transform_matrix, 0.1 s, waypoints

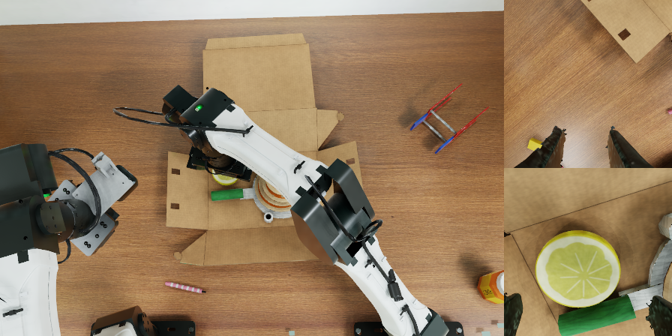R 335 93 57, 5 -4 -100, -25 -97 3, 82. L 202 280 200, 35 -9 -93, -63 -76 -17, 31. Camera 17 12 867, 36 3 -93, 0 -100 -3
right matrix: 0.966 -0.255 0.047 0.335 -0.253 -0.967 -0.040 0.093 0.056 0.026 -0.998 0.057; gripper: 0.082
left matrix: 0.692 -0.633 0.348 0.202 -0.648 -0.756 -0.086 0.280 0.318 -0.166 -0.933 0.200; gripper: 0.031

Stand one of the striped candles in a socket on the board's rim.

right matrix: 0.965 -0.254 0.067 0.341 -0.254 -0.967 -0.006 0.082 0.066 -0.011 -0.998 0.120
left matrix: 0.659 -0.699 0.278 0.184 -0.726 -0.688 -0.011 0.272 0.199 -0.194 -0.961 0.187; gripper: 0.030
